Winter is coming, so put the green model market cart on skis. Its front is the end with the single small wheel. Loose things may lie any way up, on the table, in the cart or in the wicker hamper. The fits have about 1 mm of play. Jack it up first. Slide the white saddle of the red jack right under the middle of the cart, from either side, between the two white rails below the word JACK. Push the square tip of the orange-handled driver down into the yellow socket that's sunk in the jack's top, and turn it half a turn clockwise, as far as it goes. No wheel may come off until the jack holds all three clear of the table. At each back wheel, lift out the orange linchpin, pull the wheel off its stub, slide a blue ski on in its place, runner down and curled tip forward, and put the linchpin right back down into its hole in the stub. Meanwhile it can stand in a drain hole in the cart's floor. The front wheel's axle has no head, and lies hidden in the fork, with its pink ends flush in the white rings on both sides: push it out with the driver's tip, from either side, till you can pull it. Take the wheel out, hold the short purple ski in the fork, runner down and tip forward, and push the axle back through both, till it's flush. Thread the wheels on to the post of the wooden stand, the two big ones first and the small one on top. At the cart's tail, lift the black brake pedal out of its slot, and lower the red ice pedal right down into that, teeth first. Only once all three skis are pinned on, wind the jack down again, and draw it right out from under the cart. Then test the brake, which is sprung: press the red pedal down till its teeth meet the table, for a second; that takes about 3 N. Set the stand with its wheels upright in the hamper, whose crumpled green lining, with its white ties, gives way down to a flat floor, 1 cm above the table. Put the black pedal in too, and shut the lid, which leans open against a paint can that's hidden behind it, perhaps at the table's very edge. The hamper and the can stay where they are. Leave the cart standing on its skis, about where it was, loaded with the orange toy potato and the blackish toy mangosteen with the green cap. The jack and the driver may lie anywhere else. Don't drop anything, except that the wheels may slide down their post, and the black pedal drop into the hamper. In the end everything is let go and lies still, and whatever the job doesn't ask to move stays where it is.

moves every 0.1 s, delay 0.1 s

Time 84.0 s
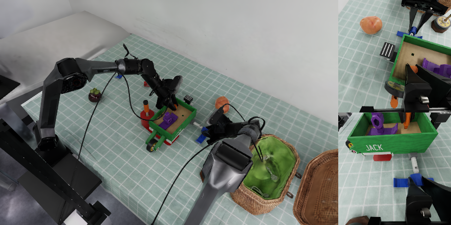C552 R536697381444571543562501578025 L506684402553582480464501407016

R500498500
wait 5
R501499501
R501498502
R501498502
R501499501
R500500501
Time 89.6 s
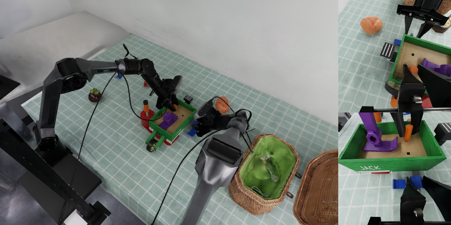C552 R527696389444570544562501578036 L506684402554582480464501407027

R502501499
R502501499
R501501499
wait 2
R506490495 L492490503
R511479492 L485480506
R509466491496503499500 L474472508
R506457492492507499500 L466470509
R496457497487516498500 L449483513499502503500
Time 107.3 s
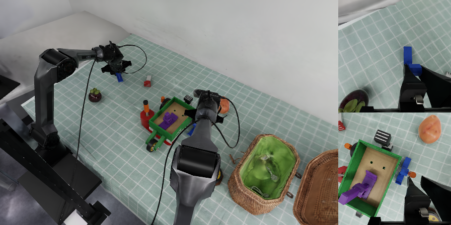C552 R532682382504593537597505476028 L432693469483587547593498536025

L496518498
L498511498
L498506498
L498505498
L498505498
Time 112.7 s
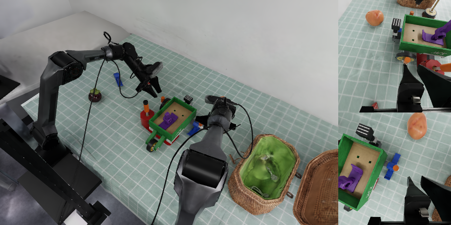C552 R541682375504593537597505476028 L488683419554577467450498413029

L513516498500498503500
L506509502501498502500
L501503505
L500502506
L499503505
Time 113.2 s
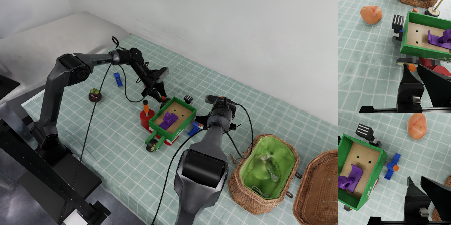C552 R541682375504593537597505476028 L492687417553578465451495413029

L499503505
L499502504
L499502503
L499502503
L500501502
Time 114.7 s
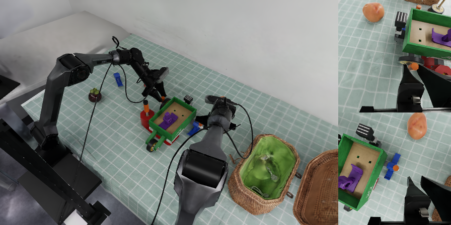C552 R541682375504593537597505476028 L492688419552579468452496412024

L500500499499500500491
L500500500500500500492
L500500500500500500492
L500500500500500500493
hold
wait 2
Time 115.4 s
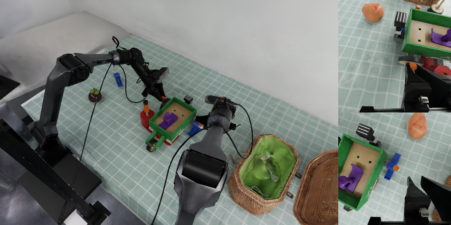C552 R541682375504593537597505476028 L492688419552579468452496412017

hold
L500492499
L499484499
L500475498
L500467498
L506454490502501498490
L513446483503500496490
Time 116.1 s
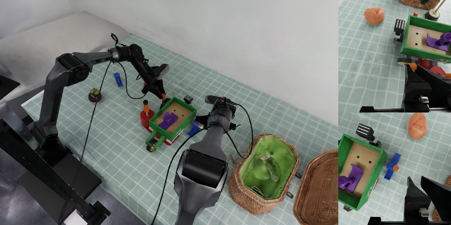C552 R541682375504593537597505476028 L492682418552579467453494412016

L526446470503500494490
L535449460503500493490
L542473453502500495490
L546493451502500497490
L538515465503499499490
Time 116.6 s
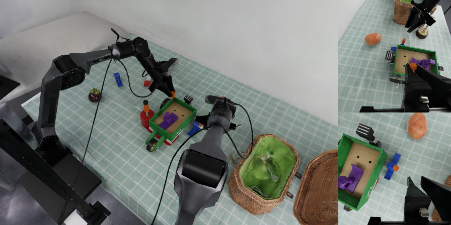C552 R541682375504593537597505476028 L504666403555576466451497413016

L529528479503499500490
R492493504501490499500 L516529493503499500490
R484485508501481499500 L507525502503498500490
R470470514504470499500 L503513504503498499490
R458458517506463499500 L503504504503499498490
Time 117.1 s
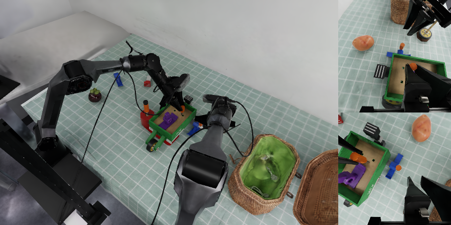C552 R540680376501592538599504488028 L512676394554577467451497413016

R450453518508459499500 L504499503502499498490
R447453517508457499500 L503498503502500498490
R456463512507463499500 L503498502502500498490
R466474507505469499500 L503498503502500498490
R479489503502480500500 L503498502
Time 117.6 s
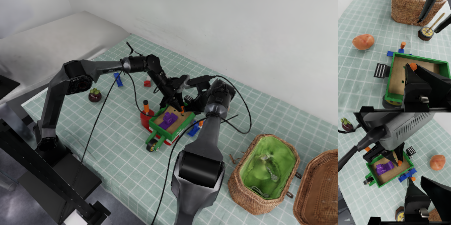C552 R524661384481587545592500539028 L512677395554578468451498413016

R487498500500489500500 L502498501
R492503499498495501500 L501498501
R493504500498497501500
R493504500498498501500
R494504500498498501500
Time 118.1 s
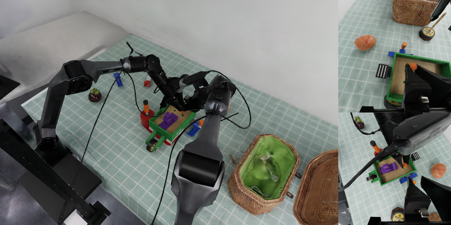C552 R521659384477586545587498549028 L513677395555577469451499413016

R495503500
R497502500
R498501500
hold
hold
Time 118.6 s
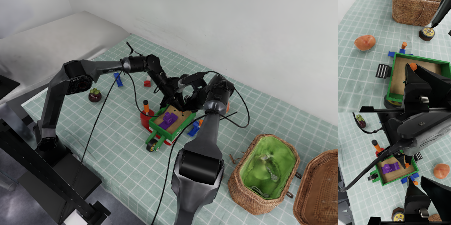C552 R520660384475587543586500550028 L513677395555577469451499413016

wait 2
L501500501500499499490
L501502503
L501502503
L500502502
L499503502
L499503502
L499503502
L499503502
L499503502
L499502501
L499503501
L499502500
L499502500
hold
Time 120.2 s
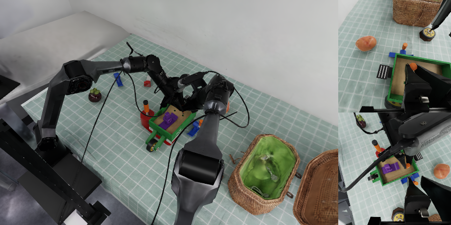C552 R520660384475587543586500550028 L513677395556577469451500413016

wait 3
L500502501
L500504501501500499490
L500505500
L500504500
L501503500
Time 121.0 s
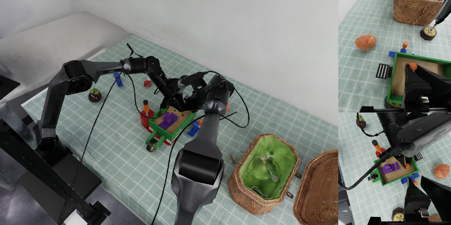C552 R520660384475587543586500550028 L513679396556577469452501413016

L501503499
L500506499
L500508499
L500506499
L500504499
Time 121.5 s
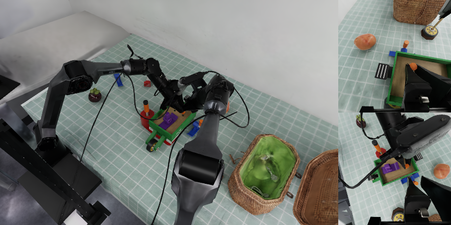C552 R520660384475587543586500550028 L513680396557577470452501412016

L500502499
hold
hold
L500503499499501501490
L501506499
L501504499
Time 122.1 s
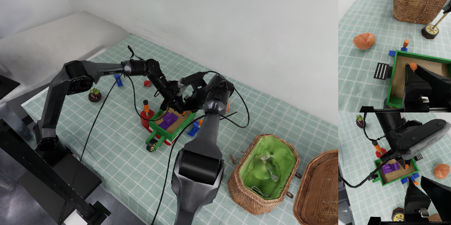C552 R520660384475587543586500550028 L513682396556577469452501412016

hold
L500498499
L500498499
L500498499500500500514
L500498499500500500513
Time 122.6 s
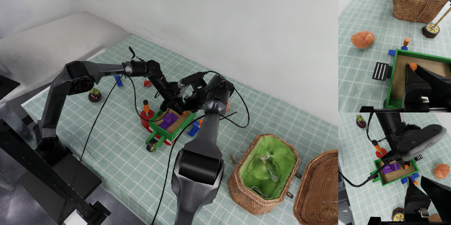C552 R520660384475587543586500550028 L513683395556577469451500413017

L500498500500500500509
L500498500
L500498500
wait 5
L492490504
L484481507
L475472513501502501506
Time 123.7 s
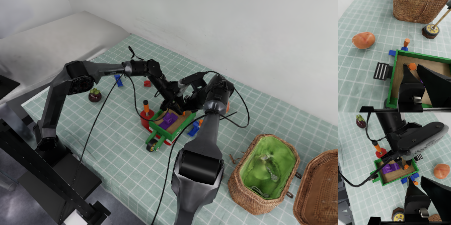C552 R520660384475587543586500550028 L513681396557576469452501413028

L467469519502504503506
R498508504 L459486532505507506540
R495517509 L454500544508508508540
R492529515 L457524547508509510540
R490538520 L462541544507510511522
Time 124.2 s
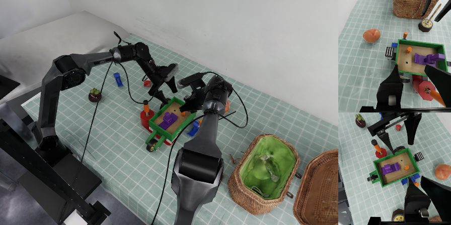C552 R519663386475587543586500551028 L499673409552580471447503415074

R491534518 L476547526504510510509
R493528515 L487545511501510509500
R496515509 L495529501500508506500
R499506505 L498515498500505504500
R501501503 L498507497500503502500
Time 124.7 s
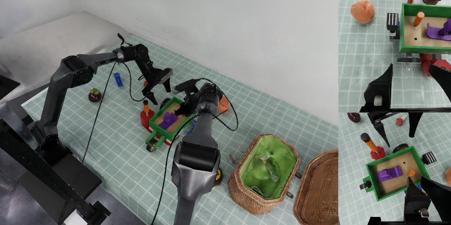C552 R515675391475587542586500551028 L492686418541586470439501421089

R501500502 L498505496
L498505496
L498505496
L498505496
L498504497
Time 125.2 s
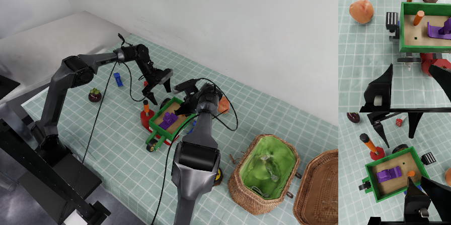C552 R515675392475587543586500551028 L492687418540586470437502422089

L498504498
L499503499
hold
hold
hold
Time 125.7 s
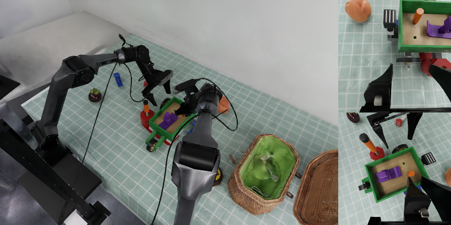C552 R515675392475587543586500550028 L491688418539587469437500423089

hold
R497509505 L505509497
R495518510 L510519494
R493525514 L514526493
R492526514 L516527493
R494516510 L512517497501498498500
R497506505 L508507500501497497500
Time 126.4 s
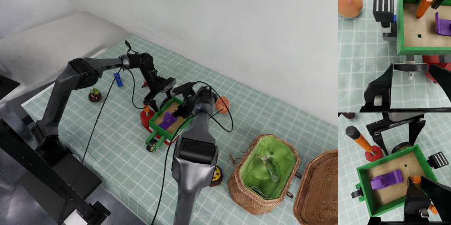C552 R513683395475587542586500551028 L494696414536587467435498424089

R499499503 L506499502501497497500
R501497502 L505497503501498497500
R500497501 L505495503500498497500
R500497501 L505495503500498497500
R500498501 L504496502
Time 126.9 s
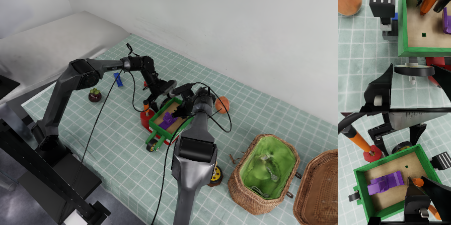C552 R513685396475587542586500550028 L495698414537587468436499423089

R500498501 L503497502
R500498501 L501497502
L500497502
L500498501
hold
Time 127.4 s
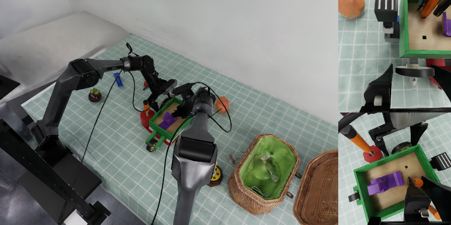C552 R513684396475587542586500550028 L496697414539587468437500422089

hold
hold
R500499500501500501481 L500500500500500500478
R501499500500500501481 L500500500500500500478
R501500500500500500491 L500500500500500500489
R501500499500500500493 L500500500500501500492
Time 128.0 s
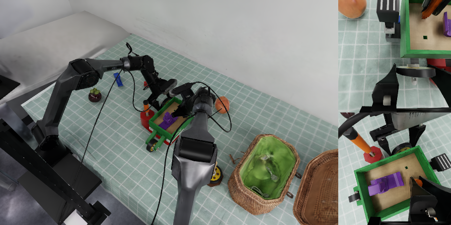C552 R512684397475587543586500551016 L496697414539587469437501422076

R501500499500500500493 L500500500500500500492
R501501499500500500493 L500500500500500500492
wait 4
L491500506
L483499512500500501490
L477499516
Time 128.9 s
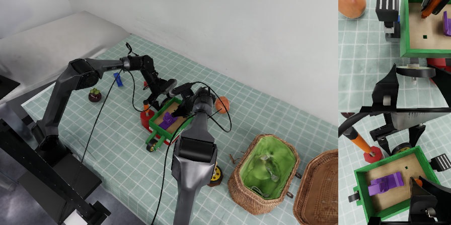C552 R512684397475586543586500551016 L495697415539587469437501422076

L475499518
L475497518
L475494517
L475476513506505500490
L474460508512509500490
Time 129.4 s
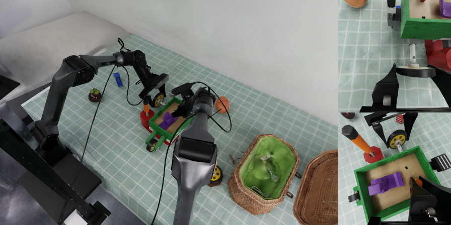C552 R512684397475586543586500551016 L486696423540587470438501422076

L473443498520515501490
L473435489525520502490
L475434478529524503490
L477436470531526503490
L480443459531528503490
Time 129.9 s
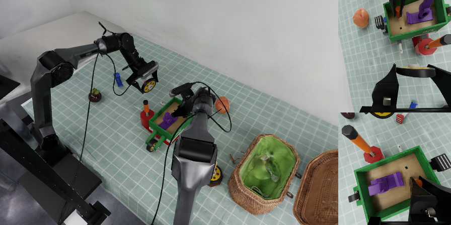C552 R512684397475586543586500551016 L477670421537592489422524442076

L483448453530529503490
L489460444529531502490
L494469438528532501490
L505486434527532500490
L516497435526533498490
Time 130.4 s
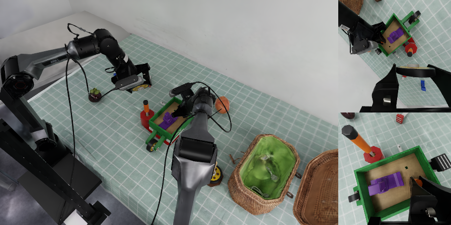C552 R512684397475586543586500551016 L472650397536593510407537494076

L530509439525532496490
L540515443524530494490
L550517449523529491490
L557519452523528490490
L562520455523528489490
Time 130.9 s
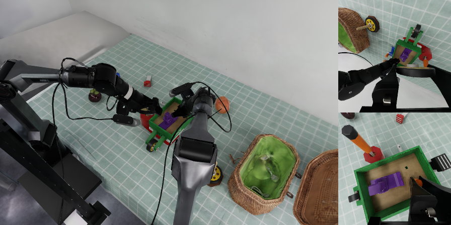C552 R512684397475586543586500551016 L485654371549585520420536547076

L565518456523528488490
L567515456523528487490
L568510455523529486490
L569506454524531484490
L569505453524532484490
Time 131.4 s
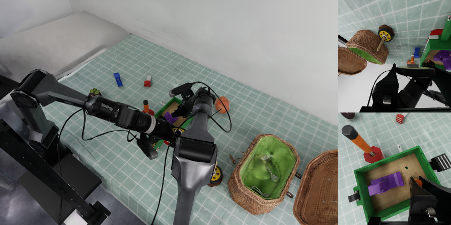C552 R512684397475586543586500551016 L511663353568570520450525583076

L568507455524531485490
L567508458524530485490
L555509470519523489490
L543509481514517492490
L525504490509510495490
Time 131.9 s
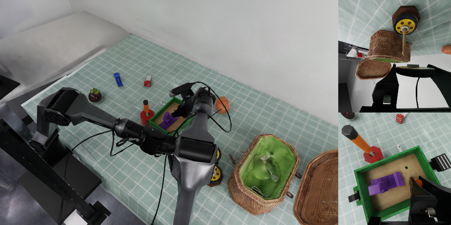C552 R512684397475586543586500551016 L536669338584553508487505599076

L513499495505505497490
L506497499503503498490
L504496499502502498490
L504497499502502498490
L503497499
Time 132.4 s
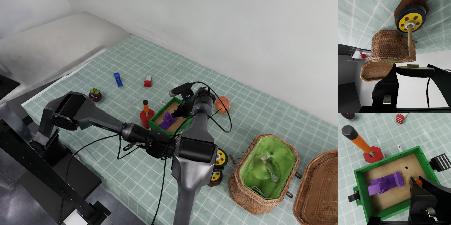C552 R512684397475586543586500551016 L540670336586551506493500600076

L503497499
L502499499
hold
hold
hold
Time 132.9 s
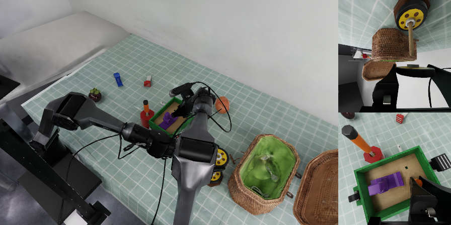C552 R512684397475586543586500551016 L541669336587550505495499600076

hold
hold
L500501498
L501501496500500499490
L501504497
L501507498
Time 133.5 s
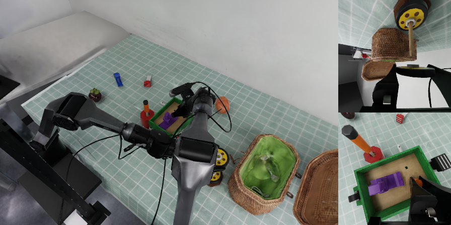C552 R512684397475586543586500551016 L542670336587549505494499600076

L500509498
L499511498
L498510498
L497508498
L497506498
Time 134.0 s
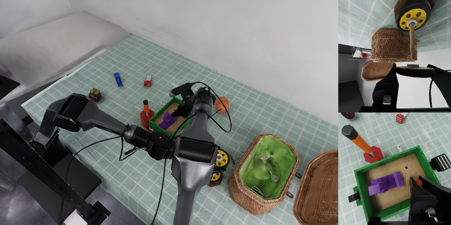C552 R512684397475586543586500551016 L542671336588548505494499600076

L497505498
L498504498
L498504498
L498503498
L498503498
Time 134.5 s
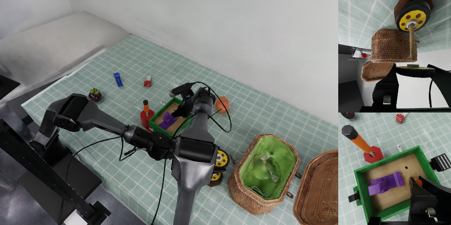C552 R512684397475586543586500551016 L542672336587548505494499600076

L499502499
hold
hold
hold
L500501500
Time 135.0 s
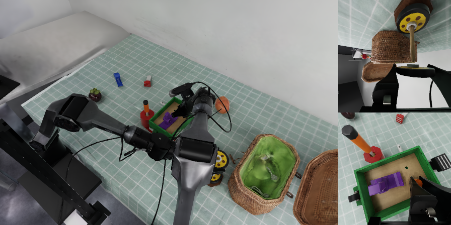C552 R512684397475586543586500551016 L542673336587549505495499600076

L500502500
L500503502
L501505504500499499490
L501506504
L501507503
L501509503
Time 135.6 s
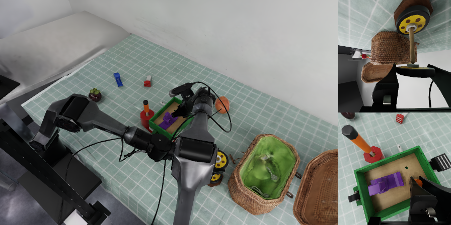C552 R512684397475586543586500551016 L542674336587548506494499600076

L501510502
L501507502
L501504503
L501501503
L501500503
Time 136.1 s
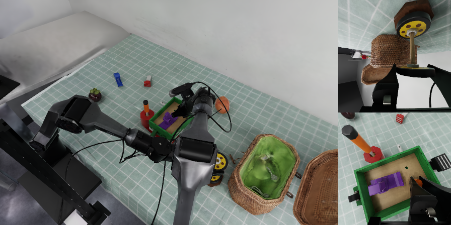C552 R512684397475586543586500551016 L542677336587548506494499600076

L500500503
L500500503
L500500503
L501499503
hold
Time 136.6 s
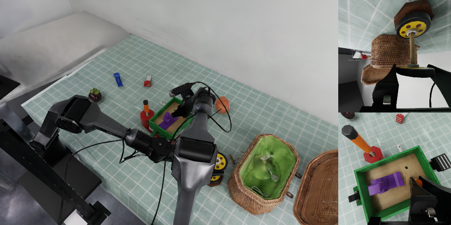C552 R512684397475586543586500551016 L542677336588548506494499600076

hold
L500499501500500500514
L500499500500500500513
L500499500500500500508
hold
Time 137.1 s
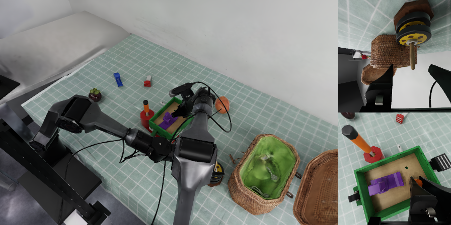C552 R512684397475586543586500551016 L542677336588548506494499600087

hold
hold
L493488499
L486477497
L475469502493494501500
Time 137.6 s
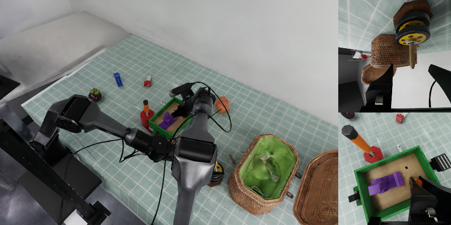C552 R512684397475586543586500551016 L541675336588548505494499600087

L467468504486489502500
L456476519473477505500
L448485533463468508500
L442495545459464510492
L440501551460463511492
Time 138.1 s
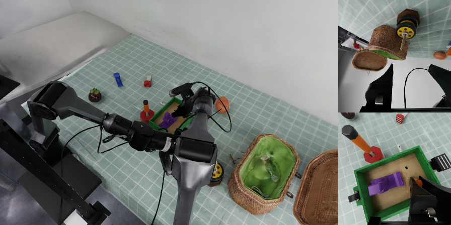C552 R512684397475586543586500551016 L526663342584554511470528591086

L440505556465464510490
L441508555468465510494
L442510554472467509492
L443511554474468508494
L443513554476469507491
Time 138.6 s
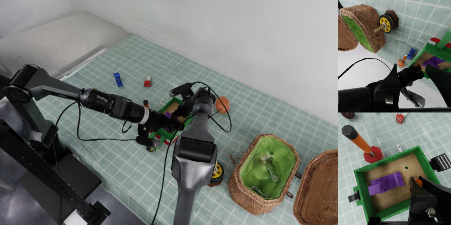C552 R512684397475586543586500551016 L502662366568570521430554546071

L444513554478470506494
L445514554480471505492
L446514554481471504494
L446515554483471503492
L447515554483471503494
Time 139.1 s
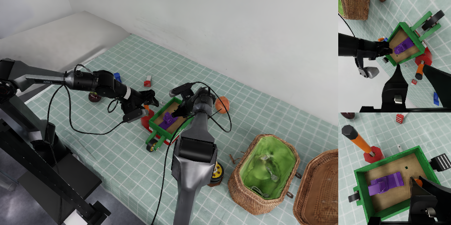C552 R512684397475586543586500551016 L479665390554580526418557495057

L448516554484471502492
L448516554484471501494
L449516554483470499491
L449517553483469498493
L451518553481467495500
